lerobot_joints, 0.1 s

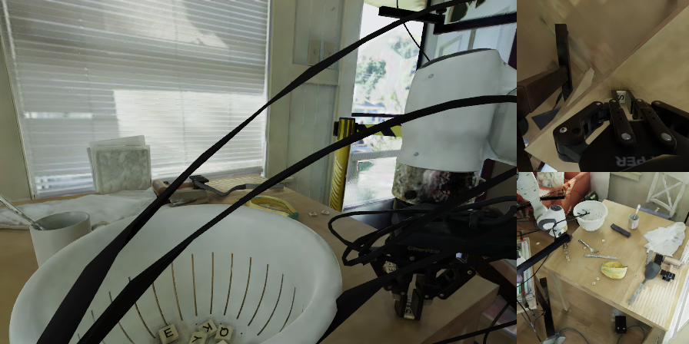R joints 27 13 -9 -161 11 173 97, 352 92 15, 0 0 -100, 100 0 0, 17. Camera 498 451 291, 23 -95 -23, -97 -24 2
{"j1.pos": 26.5, "j2.pos": 12.6, "j3.pos": -9.2, "j4.pos": -160.6, "j5.pos": 10.8, "j6.pos": 172.9, "j7.pos": 97.1, "grip.pos": 19}

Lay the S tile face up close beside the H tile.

{"j1.pos": 26.1, "j2.pos": 12.2, "j3.pos": -9.0, "j4.pos": -161.5, "j5.pos": 11.1, "j6.pos": 173.2, "j7.pos": 96.6, "grip.pos": 0}
